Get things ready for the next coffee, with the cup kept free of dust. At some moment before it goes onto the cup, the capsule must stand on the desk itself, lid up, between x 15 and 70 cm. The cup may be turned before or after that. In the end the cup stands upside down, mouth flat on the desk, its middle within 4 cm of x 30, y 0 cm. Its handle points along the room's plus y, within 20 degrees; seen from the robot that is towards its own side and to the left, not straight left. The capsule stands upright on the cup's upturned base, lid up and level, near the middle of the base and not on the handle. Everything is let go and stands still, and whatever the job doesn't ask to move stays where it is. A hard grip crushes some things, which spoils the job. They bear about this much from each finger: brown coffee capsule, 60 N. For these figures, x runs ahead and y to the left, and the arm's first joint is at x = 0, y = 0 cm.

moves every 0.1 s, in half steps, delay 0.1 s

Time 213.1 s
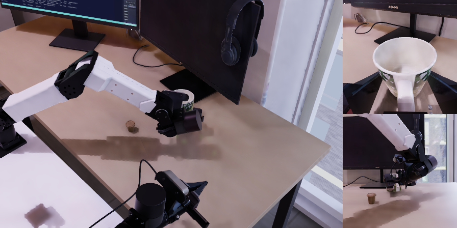C541 R507706495519540590598501479077

R435452520448478508490
R423468521441476509490
R423486517435476509490
R426492516434478506490
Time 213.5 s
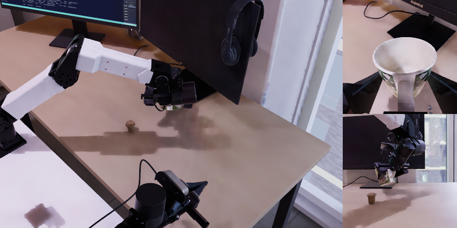C541 R496699497505570571600500493077

R426494514434478502490
R427494512435478500490
R430496511434478497490
R431498509433480495490
